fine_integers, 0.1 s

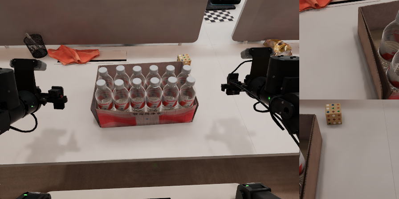R 305 -290 292, 86 4 -50, 5 -100 -1, 55. L 281 273 283, 84 -10 -53, -11 -99 1, 69. Camera -119 8 714, 64 -4 -77, -5 -100 1
30483,-28992,29181,-26976,-567,-15504,5489,28071,27259,28272,26954,-1505,14844,6945

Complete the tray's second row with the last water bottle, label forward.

30484,-28992,29182,-26977,-562,-15519,5546,28350,27176,29143,26754,-1539,15341,7022
